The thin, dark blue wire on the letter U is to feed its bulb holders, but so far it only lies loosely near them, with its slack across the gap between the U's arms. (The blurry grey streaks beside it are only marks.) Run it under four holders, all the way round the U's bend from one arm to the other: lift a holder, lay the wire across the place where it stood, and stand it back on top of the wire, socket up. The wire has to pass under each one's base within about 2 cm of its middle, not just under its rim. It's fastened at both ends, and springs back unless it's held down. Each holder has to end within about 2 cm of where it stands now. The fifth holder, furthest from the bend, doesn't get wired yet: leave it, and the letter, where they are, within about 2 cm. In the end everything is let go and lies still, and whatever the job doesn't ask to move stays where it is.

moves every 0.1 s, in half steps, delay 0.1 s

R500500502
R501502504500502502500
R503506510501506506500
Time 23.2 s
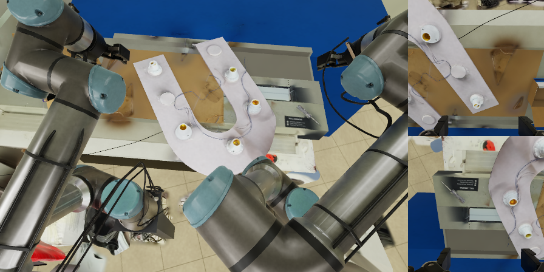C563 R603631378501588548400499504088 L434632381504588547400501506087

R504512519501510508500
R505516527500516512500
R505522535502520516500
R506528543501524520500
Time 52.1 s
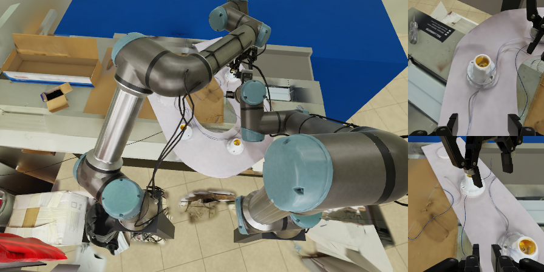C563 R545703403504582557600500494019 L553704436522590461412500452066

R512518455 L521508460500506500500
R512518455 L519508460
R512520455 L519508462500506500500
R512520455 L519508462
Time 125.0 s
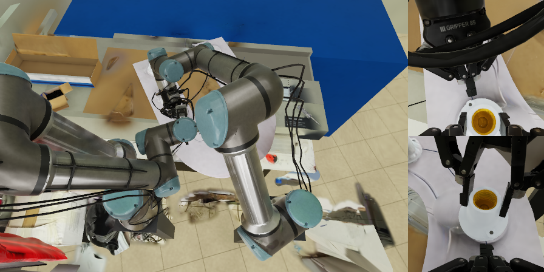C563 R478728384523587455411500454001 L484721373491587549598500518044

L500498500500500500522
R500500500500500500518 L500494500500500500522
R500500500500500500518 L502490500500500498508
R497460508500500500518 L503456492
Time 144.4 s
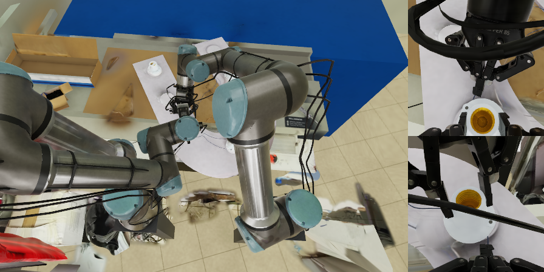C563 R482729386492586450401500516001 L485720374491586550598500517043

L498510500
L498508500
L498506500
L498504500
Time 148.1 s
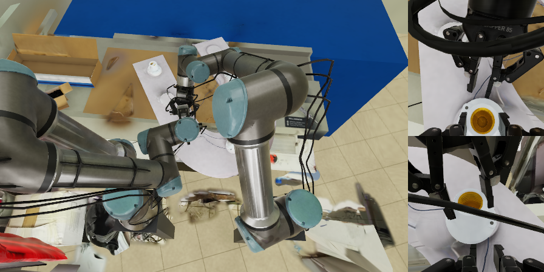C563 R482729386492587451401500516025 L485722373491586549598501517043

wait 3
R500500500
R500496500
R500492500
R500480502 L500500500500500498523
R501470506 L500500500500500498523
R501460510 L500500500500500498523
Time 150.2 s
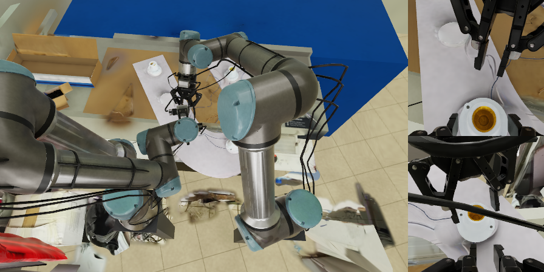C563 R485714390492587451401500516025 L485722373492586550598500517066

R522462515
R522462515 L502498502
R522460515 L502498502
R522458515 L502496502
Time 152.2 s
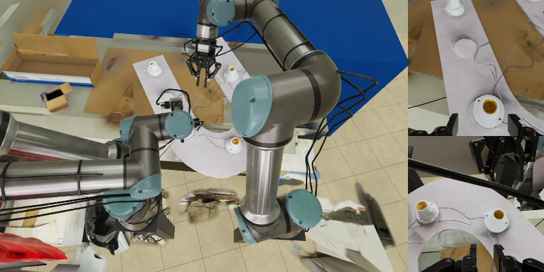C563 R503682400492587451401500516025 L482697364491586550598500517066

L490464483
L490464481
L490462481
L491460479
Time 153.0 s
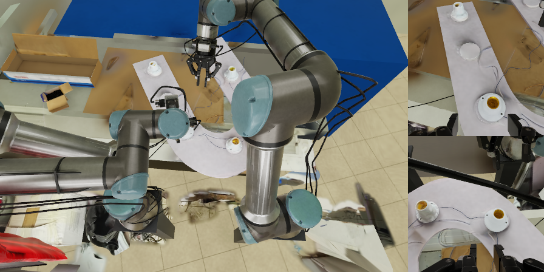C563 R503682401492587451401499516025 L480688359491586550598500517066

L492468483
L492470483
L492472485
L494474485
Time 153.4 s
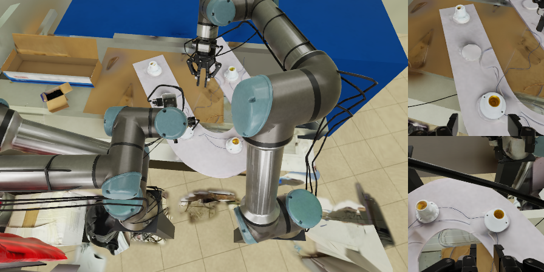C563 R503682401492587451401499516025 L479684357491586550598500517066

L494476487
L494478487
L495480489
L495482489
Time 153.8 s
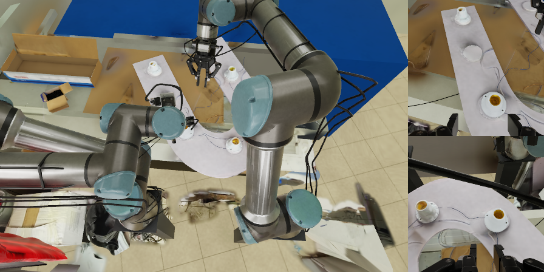C563 R503682401492587451401499516025 L478681355491586550598500517066

L497484490
L497486492
L497486492
L497488494
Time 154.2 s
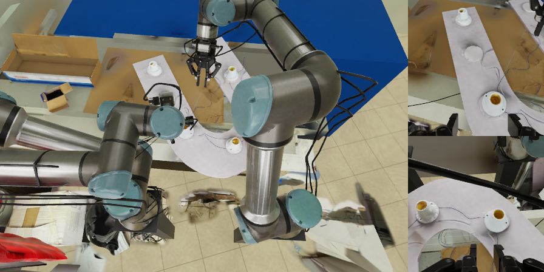C563 R503682401492587451401499516025 L477679354491586550598500517066

L497490494
L497490494
L499492494
L499492496
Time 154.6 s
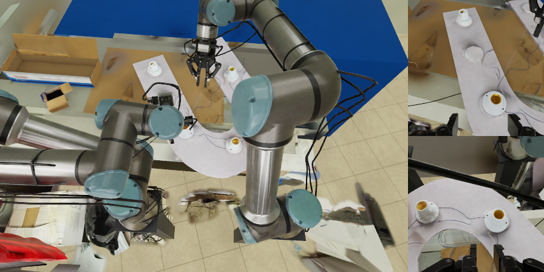C563 R503682401492587451401500516025 L477677353491586550598500517066

L499492496
L499492496
L499492496
L499494496
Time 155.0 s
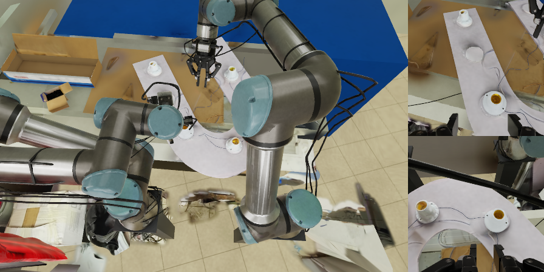C563 R503682401492587451401500516025 L477676353491586550598500517066

L499494496
L499494496
L499494496
L499494496
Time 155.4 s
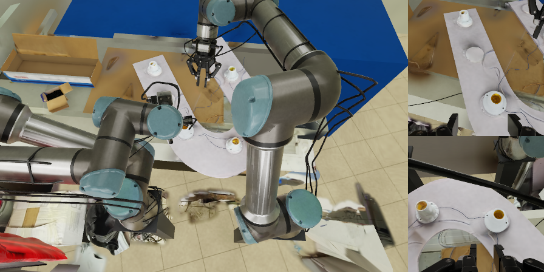C563 R503682401492587451401500516025 L477675352491586550598500517066

L499494496
L499496496
hold
hold
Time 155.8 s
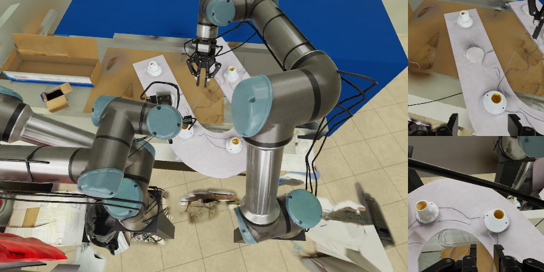C563 R503682401492587451401499516025 L476675352491586550598500517066

hold
hold
hold
R498510500500502500494 L503510504
R494520501500504500494 L507522509
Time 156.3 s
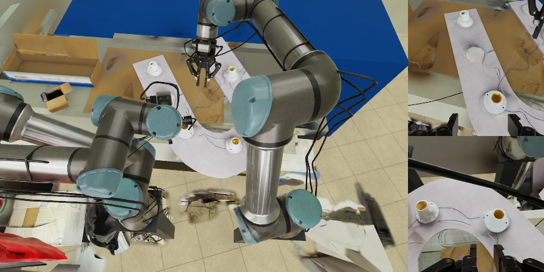C563 R503682401492587451401499516025 L476675352492586550598500517066

R490530501500506500494 L510532513
R488540500498508500490 L512540518
R486544500498510500500 L513544520
R486546500498510500500 L513546520
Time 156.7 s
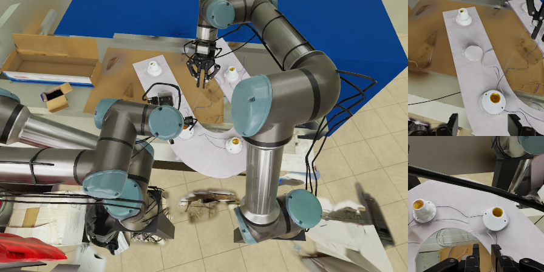C563 R502685401491587451402499518019 L478678353492587549598499517066

R488536498500508500500 L510536515
R488536498500508498500 L510536515
R488536498500508498500 L510536515
R488540498500508498500 L512540518
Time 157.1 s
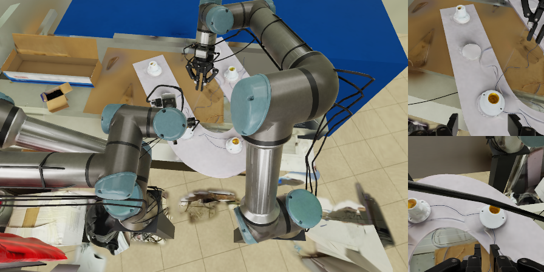C563 R501689401489587451402500522015 L479682355492587549598499517066

R486542500498508500500 L512544520
R486544500498508500500 L512546520
R486546500498510500500 L512546520
R488536498500508500500 L510536515
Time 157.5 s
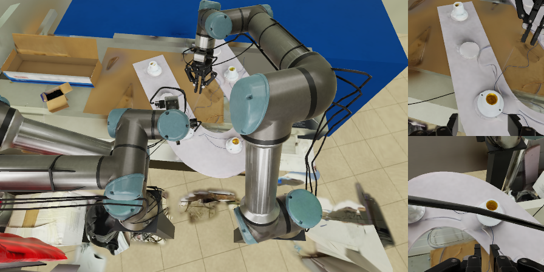C563 R499694401488587452403500525015 L481687357492587549598499517066

R488536498500508500500 L510536515
R488538498500508500500 L510536517
R486540498500508500500 L510540517
R486542498500508500500 L512542520
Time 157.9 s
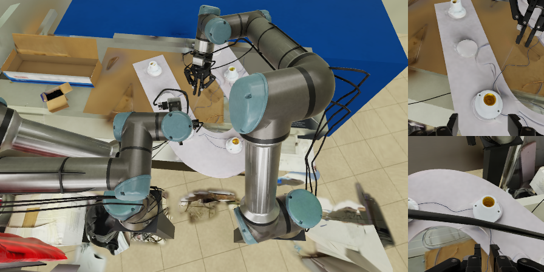C563 R498698402486587452404500528015 L482691359492587549598499517066

R486542498500508500500 L510542519
R488540498498508500500 L510540517
R488536498498508500500 L508538515
R490534499498506500500 L508534515
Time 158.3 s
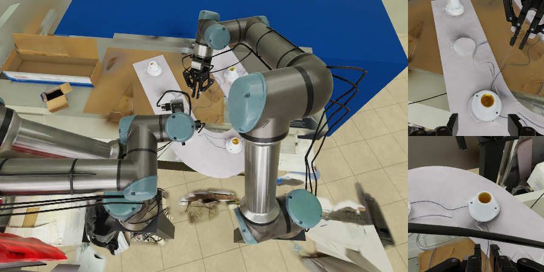C563 R496703402484587453405500532015 L484696361492587549598499517066

R490530499500506500500 L506532513
R490528499 L506528513
R492526499500506500500 L505526511
R492524499 L505524511
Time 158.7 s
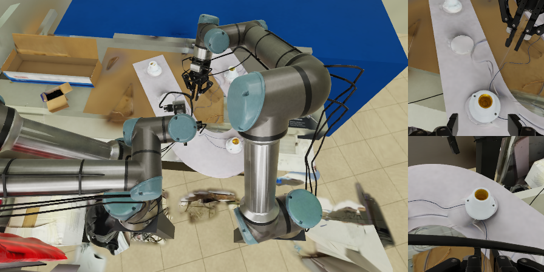C563 R495707402483587453406500534015 L485699362492587549598499517066

R494522499 L505522511
R494520497 L503520508
R494518497498504500500 L503518508
R494516497 L503516508
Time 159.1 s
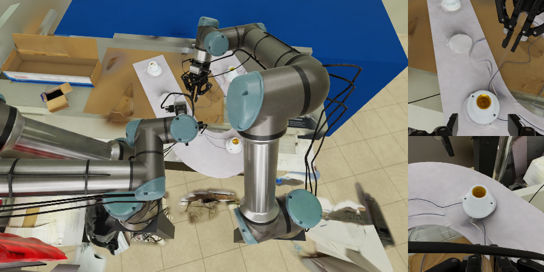C563 R494709402482587454407500536015 L486702363492587549598499517066

R494514497 L501516506
R496514497 L501514506
R496512497 L501514506
R496512497500502500500 L501512506
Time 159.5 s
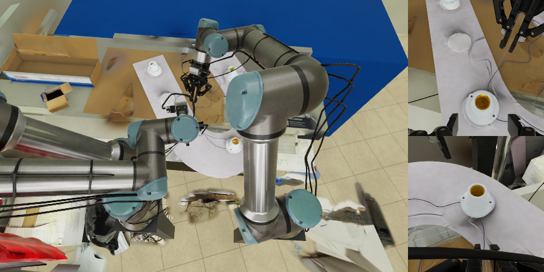C563 R494711402482587453407500537015 L486703364492587549598499517066

R496512497 L499510506
R496510497 L499510504
R496510497 L499510504
R496510497 L499510504
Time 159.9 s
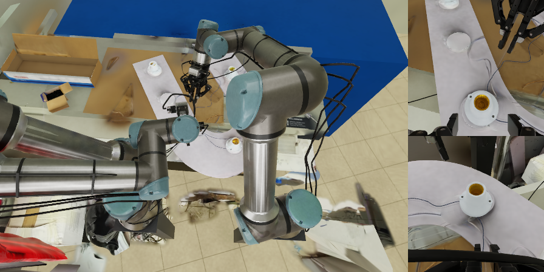C563 R494712402481587454407500537015 L486704364492587549598499517066

R496510497500502500500 L499510504
R496510497 L499510504
R496510497 L499510506
R498510498 L499510506
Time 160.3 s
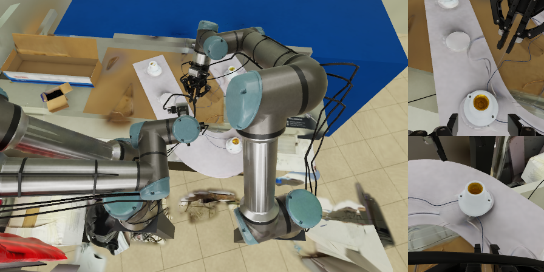C563 R493713402481587454407500538015 L487705364492587549598499517066

R498510498498502500500 L499510506
R498508498 L499508504
R498506498 L499506504
R498504498 L498506502
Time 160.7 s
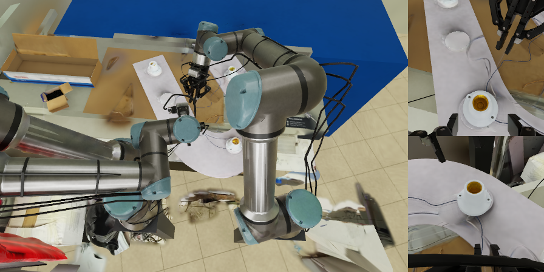C563 R493714402481587454408500538015 L487706365492587550598499517066

L498504502
L498504502
hold
hold
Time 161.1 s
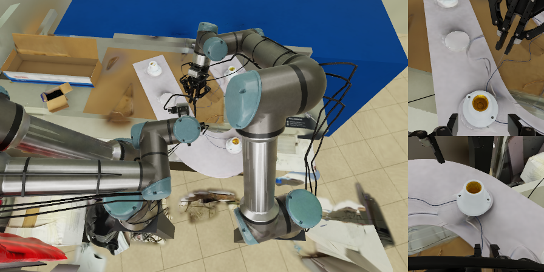C563 R493714402481586454408500539015 L487707365492586550598499517066

hold
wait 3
R497510494502500500506 L499506504
R494518485502500500506 L499512508498500500500
R491526479502500500506 L496520512
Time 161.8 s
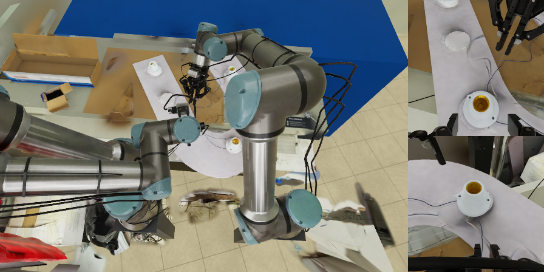C563 R493714402481586453408500539015 L487707365492586550598500517066

R489530476502500500506 L496524514
R491524479 L496522512
R491526479 L496524512
R491526479 L496524512
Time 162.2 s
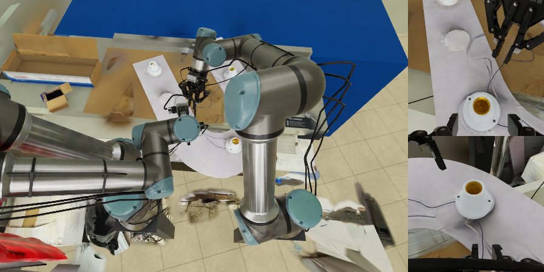C563 R492718399481586454408500539021 L486710367492587549598500517066

R489528476 L496524512
R489528476 L496524512
R489526478 L498522512
R492520483 L499518510
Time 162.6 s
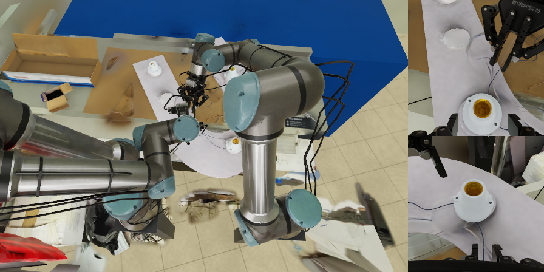C563 R490722396481587454408500539021 L486712369492587549598500517066

R495518489 L499518510
R497516494 L499520510
R499516496 L499520510
R498516498 L499520510
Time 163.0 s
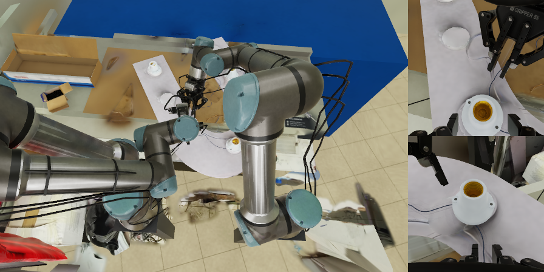C563 R490724394481587454408500539021 L486715370492587549598500517066

R498518498 L499520510
R498516498 L499518510
R498516498 L499518508
R498514498 L499516508
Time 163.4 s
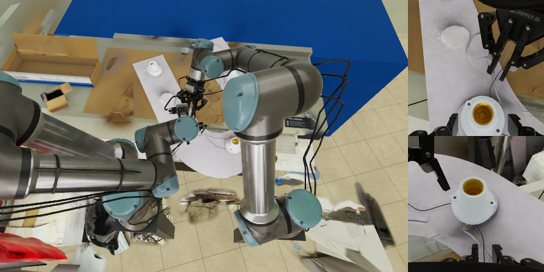C563 R489726394481587454408500539021 L485717371492587549598500517066

R498512498 L499514506
R500512500 L499512506
R500510500 L499512506
R500510500 L499510504
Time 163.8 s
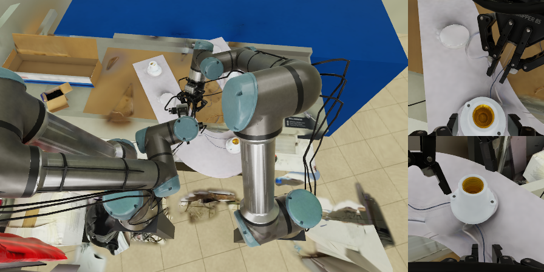C563 R489728393481587454408500539021 L485719372492587549598500517066

R500508500 L499510504
R500508500 L499508504
R500508500 L499508504
R500508500 L499508504
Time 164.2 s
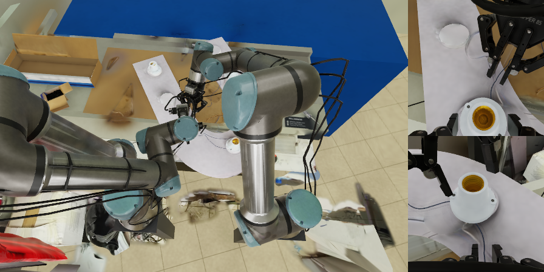C563 R489728393481587454408500539021 L485720373491587549598500517066

R500506500 L499508504
R500506500 L499508504
R498506500 L500508502
R498506500 L500508502
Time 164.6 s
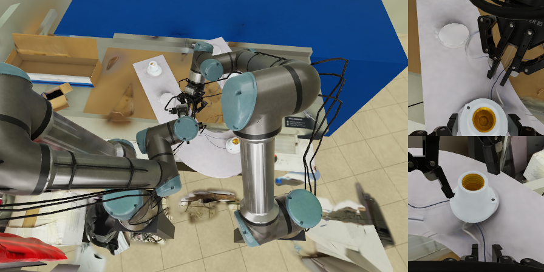C563 R489729393481587454408500539021 L485721373491587549598500517066

R498506500 L500508502
R500506500 L499508504
R500506500 L500506502
R500504500 L500504502
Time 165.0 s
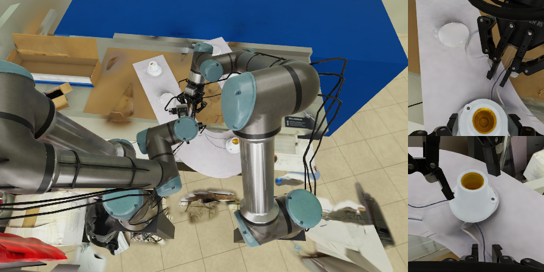C563 R489730393481587454408500539021 L485722374491587549598500517066

hold
hold
hold
hold
